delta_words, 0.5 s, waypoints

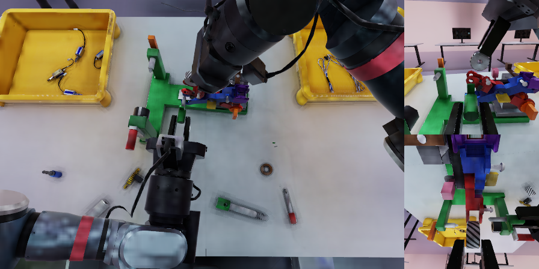R -11 393 248, -47 88 7, -12 2 -99, 17. L -46 453 170, 12 -2 99, 99 1 -12, 16. Camera 602, 0 96 29, 100 0 0

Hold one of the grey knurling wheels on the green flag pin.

R left 4 down 3 near 1 tipaway 0 close 17 L right 0 close 16
